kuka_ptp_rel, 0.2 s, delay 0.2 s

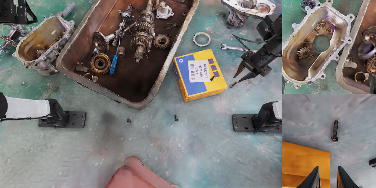R joints 5 86 51 -71 -23 51, 168 -319 67, -29 37 -88, -76 -65 -3, 22. L joints 12 77 97 -85 5 11, 270 441 295, 43 -1 -90, -1 -100 0, 98. Camera -114 6 705, 31 8 -95, 3 -100 -8

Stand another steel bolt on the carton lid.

R: PTP_REL {A1 0.15, A2 0.65, A3 0.35, A4 -0.33, A5 0.17, A6 -0.01}
